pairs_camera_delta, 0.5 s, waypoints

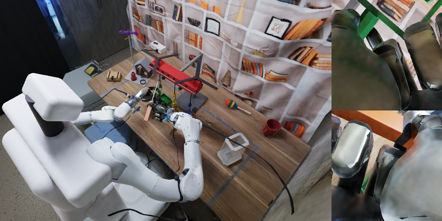R -89 -34 1221, -91 -35 22, -7 -38 -92, 13, tips -39 -150 239, -39 -172 240, -18 -139 143, 9 -133 147, 29 -139 138. L -39 -101 1345, 97 15 21, 0 -81 59, 14, tips -11 162 229, -13 184 229, 1 151 133, 23 148 131, 42 154 122. Camera 1185, 0 -60 -80

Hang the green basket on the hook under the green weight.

R: position x=+0 y=+0 z=+0 rotation rx=+0.0 ry=+0.1 rz=+0.0 grip=-13 thumb thumb_x=+0 thumb_y=+0 thumb_z=+0 index index_x=+0 index_y=+0 index_z=+0 ring ring_x=+0 ring_y=+0 ring_z=+0 | L: position x=+8 y=+0 z=+18 rotation rx=-0.1 ry=+0.0 rz=-0.1 grip=-14 index index_x=+0 index_y=+0 index_z=+0
